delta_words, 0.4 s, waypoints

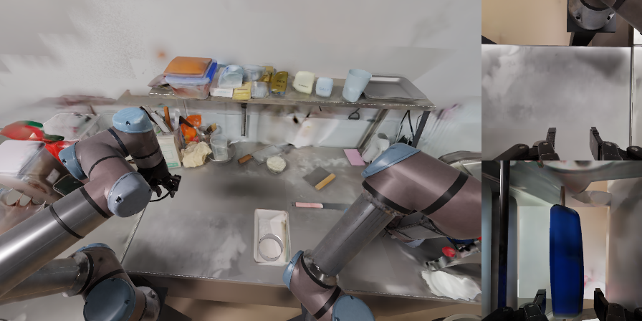R 800 793 406, 100 -7 -2, 7 100 0, 56. L -252 592 386, 0 100 0, -100 0 7, 41. Camera 897, 1 74 67, 100 -1 0

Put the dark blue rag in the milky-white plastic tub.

R right 53 up 3 near 1 cw 1 tipright 3 close 1 L close 1
